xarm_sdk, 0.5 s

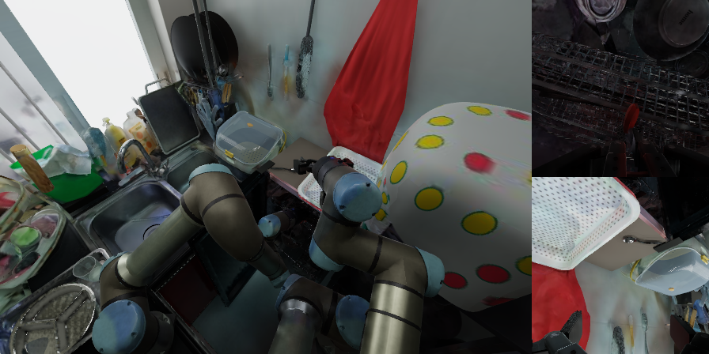R 376 -228 617, 85 1 -52, -1 100 1, 88. L 482 -276 181, 56 -63 -54, 60 76 -26, 9. Camera -115 -70 1104, 66 -1 -75, -2 -100 0
right.set_servo_cartesian([376.5, -227.7, 617.1, 179.3, 58.4, -179.9])
right.set_gripper_position(850)
left.set_servo_cartesian([481.9, -276.0, 181.2, -154.0, 53.2, 163.0])
left.set_gripper_position(90)

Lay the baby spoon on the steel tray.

left.set_servo_cartesian([454.7, -246.8, 209.2, -154.0, 53.2, 163.0])
left.set_gripper_position(4)
